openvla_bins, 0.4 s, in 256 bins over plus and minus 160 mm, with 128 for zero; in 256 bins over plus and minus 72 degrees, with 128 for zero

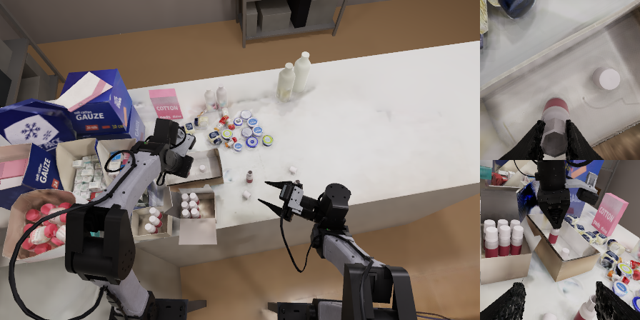R 71 89 761, -90 -31 29, 37 -92 16, 50. L -184 20 893, 12 14 98, 94 30 -15, 17. Camera 878, 0 -44 -90

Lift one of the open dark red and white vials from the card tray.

128 128 128 128 128 128 135 130 115 77 124 129 128 35
